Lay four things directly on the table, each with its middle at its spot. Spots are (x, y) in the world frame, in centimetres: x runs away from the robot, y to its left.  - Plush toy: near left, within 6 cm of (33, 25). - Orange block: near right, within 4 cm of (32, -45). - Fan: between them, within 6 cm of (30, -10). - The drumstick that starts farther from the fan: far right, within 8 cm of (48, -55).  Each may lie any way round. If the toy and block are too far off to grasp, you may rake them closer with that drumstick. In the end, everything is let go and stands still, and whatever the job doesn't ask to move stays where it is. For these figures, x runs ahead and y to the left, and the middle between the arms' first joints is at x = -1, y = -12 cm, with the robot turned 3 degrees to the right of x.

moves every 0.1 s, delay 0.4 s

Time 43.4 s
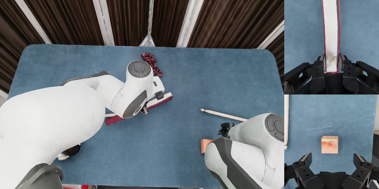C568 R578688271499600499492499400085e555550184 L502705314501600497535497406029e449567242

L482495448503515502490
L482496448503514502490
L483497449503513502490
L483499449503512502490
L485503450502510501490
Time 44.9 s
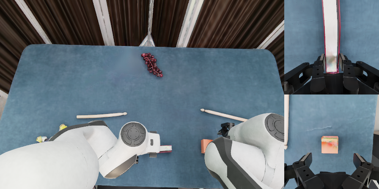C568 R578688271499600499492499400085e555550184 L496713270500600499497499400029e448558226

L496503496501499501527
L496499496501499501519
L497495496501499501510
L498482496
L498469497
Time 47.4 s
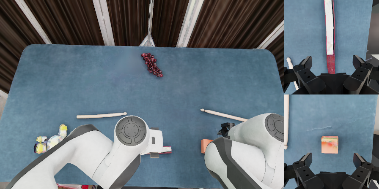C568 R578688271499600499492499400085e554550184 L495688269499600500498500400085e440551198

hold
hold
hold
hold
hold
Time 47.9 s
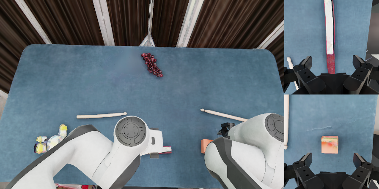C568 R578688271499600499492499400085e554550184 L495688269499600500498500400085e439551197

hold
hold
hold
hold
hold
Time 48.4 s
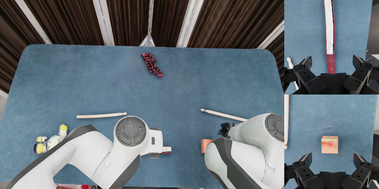C568 R578688271499600499492499400085e554550184 L495688269499600500498500400085e439551197

hold
hold
hold
L501500502
L501500502
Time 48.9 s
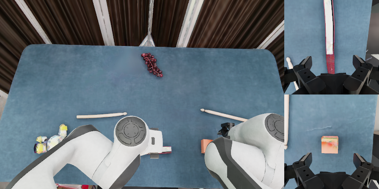C568 R578688271499600499492499400085e554550184 L495688269499600500498500400085e440551197

L501500502
done
